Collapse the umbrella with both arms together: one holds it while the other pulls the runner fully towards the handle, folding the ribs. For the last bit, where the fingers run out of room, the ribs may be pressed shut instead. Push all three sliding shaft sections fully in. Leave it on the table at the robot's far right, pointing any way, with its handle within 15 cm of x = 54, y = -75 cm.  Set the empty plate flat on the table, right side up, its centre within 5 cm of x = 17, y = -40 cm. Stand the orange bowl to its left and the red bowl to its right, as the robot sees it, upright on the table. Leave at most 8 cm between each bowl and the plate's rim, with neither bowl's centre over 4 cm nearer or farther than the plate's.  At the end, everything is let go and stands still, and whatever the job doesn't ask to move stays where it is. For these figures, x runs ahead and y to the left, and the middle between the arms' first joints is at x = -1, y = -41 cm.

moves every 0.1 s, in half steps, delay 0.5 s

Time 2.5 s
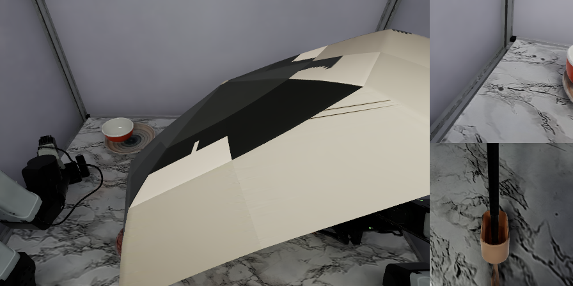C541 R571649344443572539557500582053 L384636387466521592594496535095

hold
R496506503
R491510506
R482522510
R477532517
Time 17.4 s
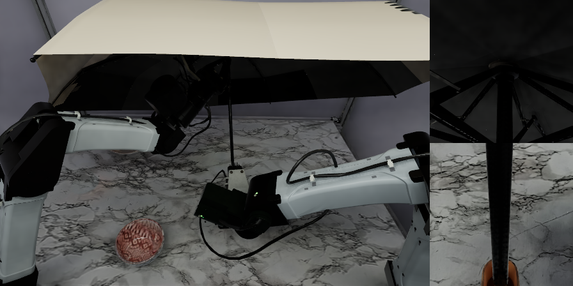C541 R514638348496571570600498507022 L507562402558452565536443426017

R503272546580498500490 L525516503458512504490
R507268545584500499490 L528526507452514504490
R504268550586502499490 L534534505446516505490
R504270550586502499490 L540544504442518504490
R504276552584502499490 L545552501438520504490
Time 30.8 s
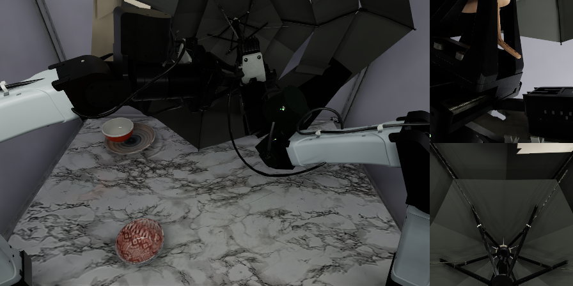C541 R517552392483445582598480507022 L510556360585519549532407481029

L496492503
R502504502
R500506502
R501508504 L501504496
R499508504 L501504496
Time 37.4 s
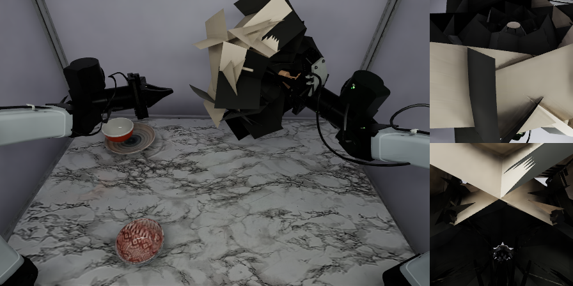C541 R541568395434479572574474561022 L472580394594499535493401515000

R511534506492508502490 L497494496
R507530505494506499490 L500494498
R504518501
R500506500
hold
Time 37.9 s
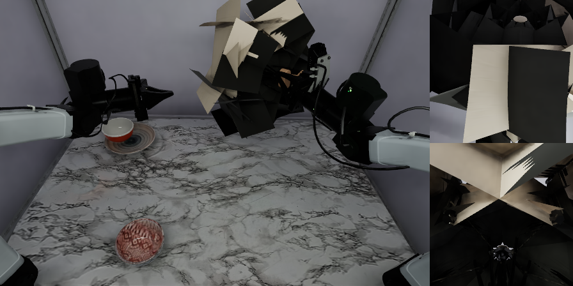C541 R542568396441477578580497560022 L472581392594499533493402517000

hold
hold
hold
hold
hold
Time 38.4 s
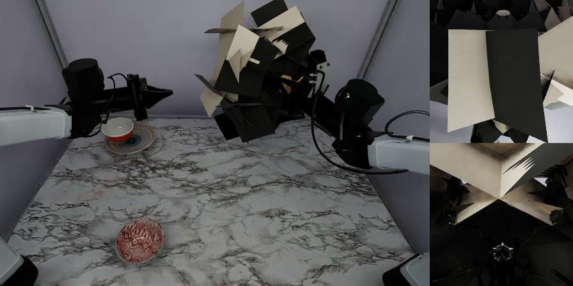C541 R543572397444480580582500557022 L472580392595498533492402516000

hold
L518504509
L536506515
L571508530
L605510544
L621506555
L620504557
L607498556502494500500
L601496555502494500500
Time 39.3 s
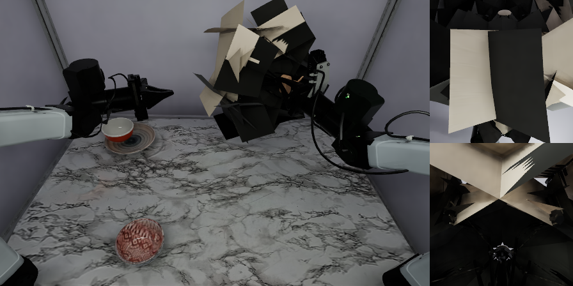C541 R543572397444479580582500557022 L474580392595498532493402516000

L583500546500494500500
L571504539498494502500
L548504523
R498504498 L532502516
R500504502498498498490 L505504503
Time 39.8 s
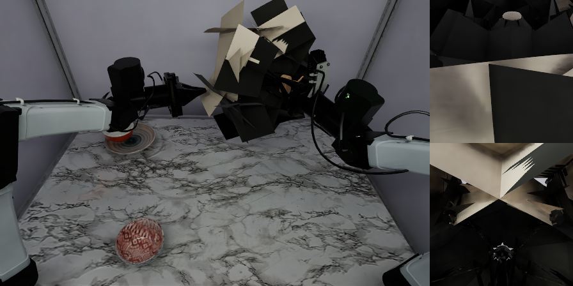C541 R543572397444479580582500557022 L495581399595497530492402516000

R503506504493500497490 L487504495
R519512514484504491490 L444506475
R534518526474510485490 L401506457
R559518541463518479490 L365486440
R581514555454526473490 L350458434513500493500
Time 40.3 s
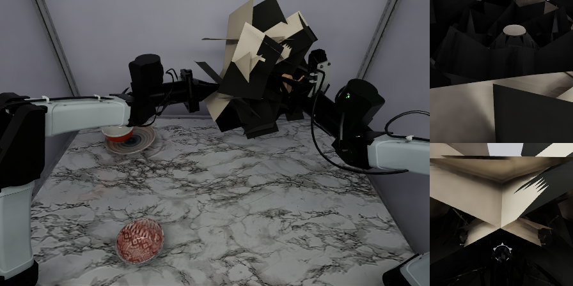C541 R544571397445479581583499556022 L503581404595498532492402516000

R592522559445528470490 L368468425521502502514
R591540555436528466490 L392498418523504514507
R586568552428528466490 L424542415529504533510
R580596553419528463490 L446580413530504549500
R577620548413526465490 L456606415533504561512
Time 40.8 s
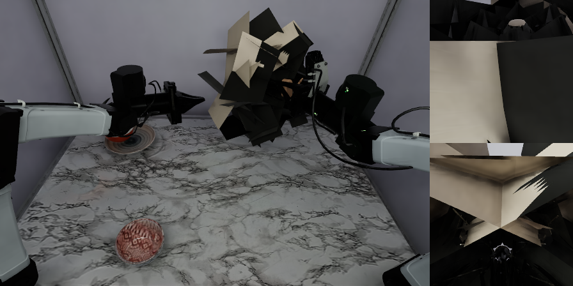C541 R547575400446493584584500554022 L488588398594503535495403522000

R579626539409526463490 L457618417532502567508
R579622525409524465490 L454622422533504571511
R577612515412524467490 L452622422533506573507
R572620504412522469490 L452620422534512575511
R572630494412520471490 L449620420532516575507
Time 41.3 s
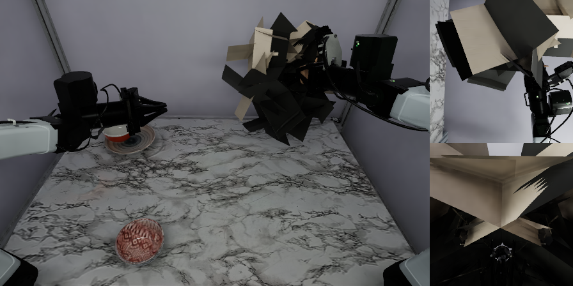C541 R560574411459526587591500542022 L468588383592508538506400506013

R566636483417518474490 L447618419530522576509
R562636473421516475490 L445614417528526576505
R552618463435512481490 L442610416526530576505
R543594459450510484490 L442608414523534575500
R536574456463508487490 L440604414521538573500
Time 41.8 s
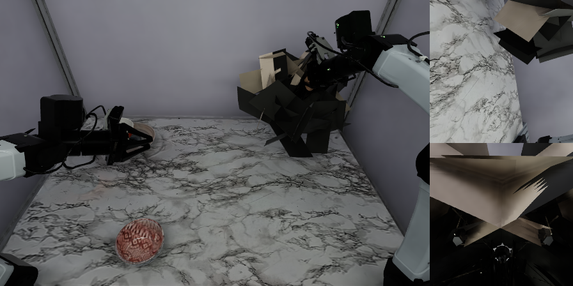C541 R569587423476566571595501531022 L458605367585533541542411484030

R531556463473506489490 L438600415519542572500
R527552472480506490490 L436594417518546570500
R525552474482506491490 L436590417516548568500
R527534480488506492490 L445576428510542559500
R525516483493504493490 L452564436506538550500
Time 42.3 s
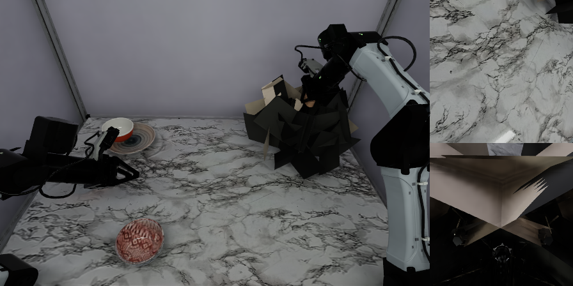C541 R574605425486587547597502526022 L449620353572557539569439461038

R525504483494504493490 L467546458501526535500
R525504483494504493490 L478536470497516525500
R525504483494506493490 L485526478495510515500
R525504483494506493490 L491520484492508512500
R523504483493504493490 L493518485492506510500
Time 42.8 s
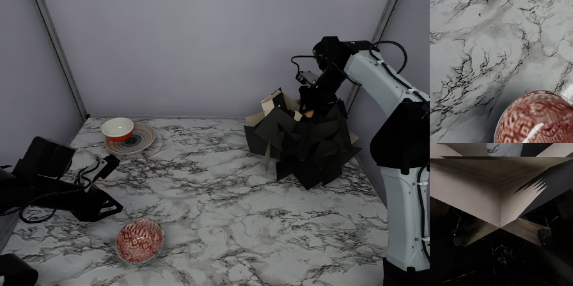C541 R574613423487591540597502526022 L439632341558575533573472437038

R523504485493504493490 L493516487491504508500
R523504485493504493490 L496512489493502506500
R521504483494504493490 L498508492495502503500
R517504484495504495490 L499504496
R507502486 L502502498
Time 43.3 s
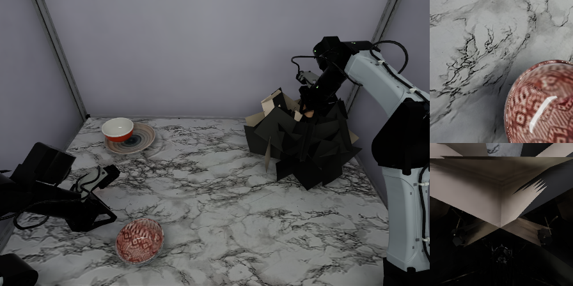C541 R574613422487591540597502526022 L436635338553579531570481431038

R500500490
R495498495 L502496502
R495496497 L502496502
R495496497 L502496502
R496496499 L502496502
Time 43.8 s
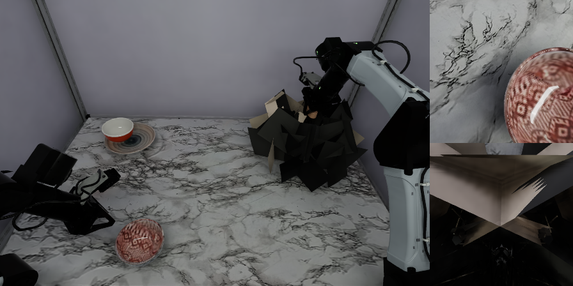C541 R578614422491592539597499524022 L435637336551582528569481431038

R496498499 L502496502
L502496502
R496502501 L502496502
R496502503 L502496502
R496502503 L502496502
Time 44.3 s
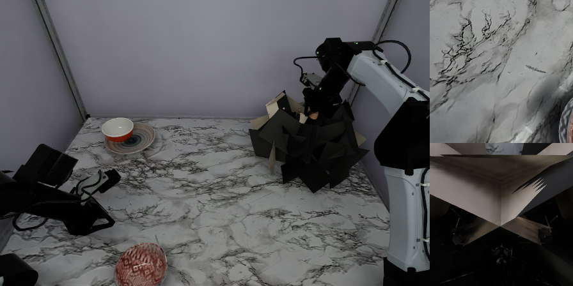C541 R578614421492592538597499523022 L435637336550582528569481431038

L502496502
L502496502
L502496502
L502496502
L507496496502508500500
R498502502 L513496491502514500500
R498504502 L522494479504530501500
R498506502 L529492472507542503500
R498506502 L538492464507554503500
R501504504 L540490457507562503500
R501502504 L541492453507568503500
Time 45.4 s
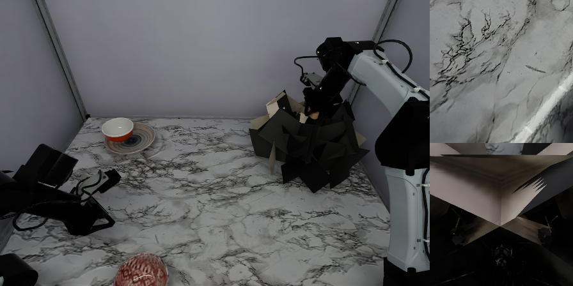C541 R578613420491592538597499523022 L435637336551582527569481430038

R501502504 L543490450509570504500
R499504504 L539490451509566502500
R499504504 L536492454509562502500
R499504506 L525492464506550501500
R499504506 L520492469504542501500
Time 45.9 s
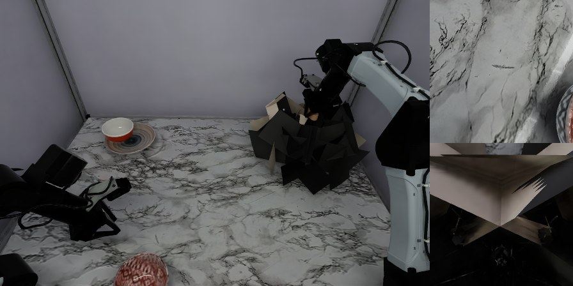C541 R578614420491592538597500523022 L442636330555582515548484414038

R499504506 L512494479502528500500
R499504506 L505496485500518500500
R499504506 L500496490500510500500
R499504504 L498496492498506500500
R499504504 L498496492
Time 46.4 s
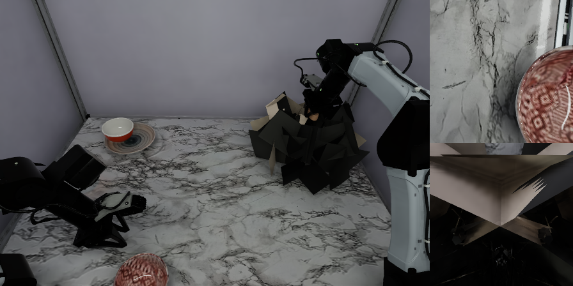C541 R578614420491592538597500523022 L449636323555583499516488402038

R499504504 L498496492
R499502504 L499496494
L499498496
hold
hold
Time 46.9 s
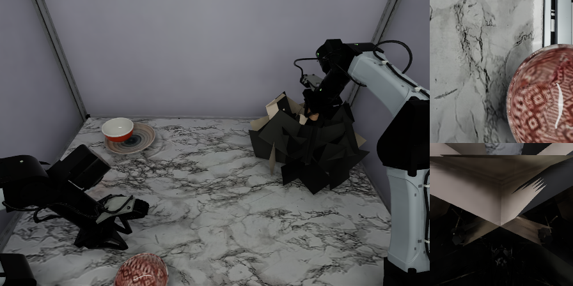C541 R578614420491592538597500523022 L450636322555584494506489401038

hold
hold
hold
R498502500500500500536 L506510501
R498500498500498500536 L512522500
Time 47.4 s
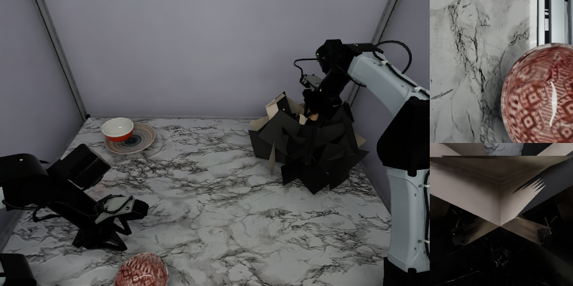C541 R578615420491592538597499523022 L450635321554584492504488401038

R499502494498498500527 L524542499
R503508483492498500500 L533560501
R502510479489500498500 L533576501
R503512477489500498500 L534578505502494502500
R503504475493500497500 L535568511506492499500
R507496472496500499500 L535560513508492498500
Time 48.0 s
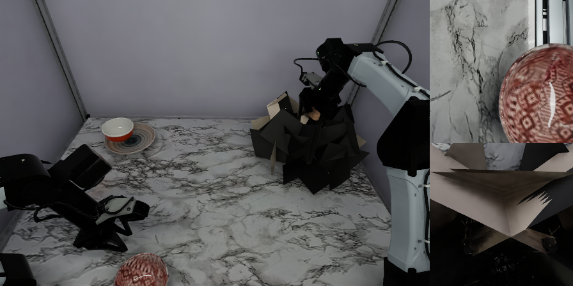C541 R578614422491590542597499524056 L451636321555583492503488401038

R506478468504500499500 L527548515507490496500
R508450470515500501500 L521540514507490496500
R507426464525500503500 L511528512506490499500
R508412460529500504500 L502522510506492499500
R510414441529500504500 L495518507504492501462
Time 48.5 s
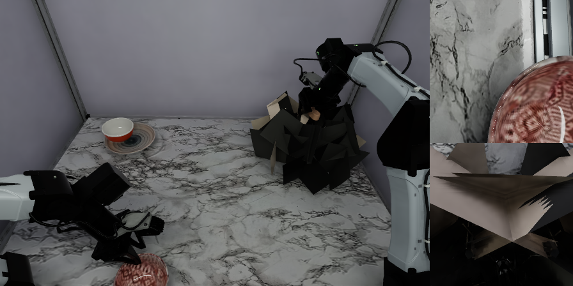C541 R577614423490590542597500524056 L457646318553584488500485401038

R512418428527500503500 L493518506504492501462
R515424403525500503500 L491518504503494504480
R518424388523500503500 L491518504503494504493
R519432384521500502500 L490518502503496504493
R519436390519500502500 L490518502503496504493
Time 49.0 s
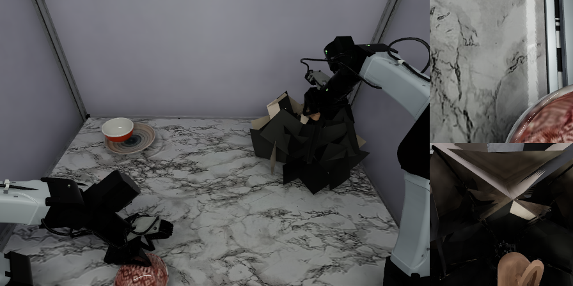C541 R579608415489587548597499524056 L462651319555583490501487401029

R513456414513500502500 L490518502503496504493
R511476433506500501500 L490518500503498505493
R506498460 L490518500501498506493
R503516477493500497500 L488518500501500506493
R502522487491500498500 L487518498501500506493
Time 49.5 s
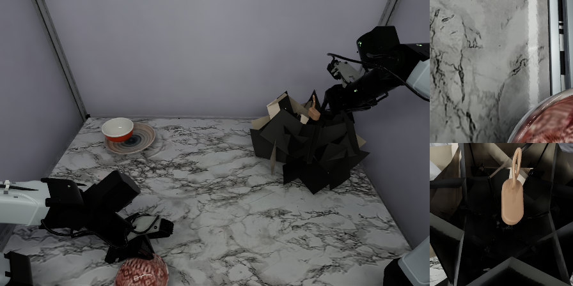C541 R582592394487578561597498523056 L462651320556582491503487401008

R502524489491500498500 L487518498501500506493
R502520489491500498500 L488518500502500508493
R502518489491500498500 L488518500502500508493
R502514489493500497500 L488518500502500508493
R500512492494500499500 L487518498501500506493
